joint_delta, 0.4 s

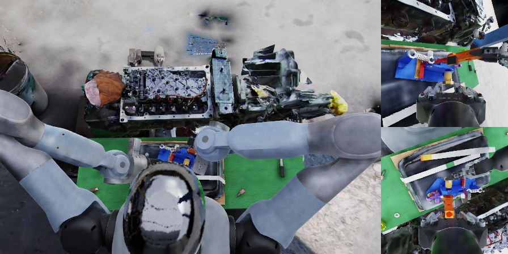R joints -103 -57 82 137 16 -19 -47, 320 -50 704, 30 15 -94, 25 94 22, 22. L joints 116 49 -47 -140 -149 -16 5, 259 -8 636, 20 -73 -66, -18 -68 71, 30. Camera -28 -38 1726, 38 1 -92, 6 -100 1

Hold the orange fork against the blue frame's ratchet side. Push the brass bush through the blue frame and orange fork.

R500500500500500500500478 L511488488504510505488470
